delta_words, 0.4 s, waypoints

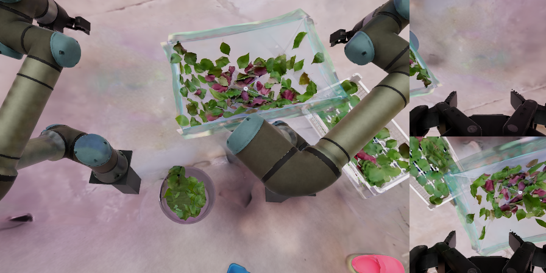R 508 676 666, 4 89 45, -100 1 6, 88. L -450 667 708, 1 88 48, -100 -1 4, 88. Camera 1466, 1 91 41, 100 -1 0

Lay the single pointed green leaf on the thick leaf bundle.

R left 22 down 60 away 125 tipnear 8 ccw 2 tipright 5
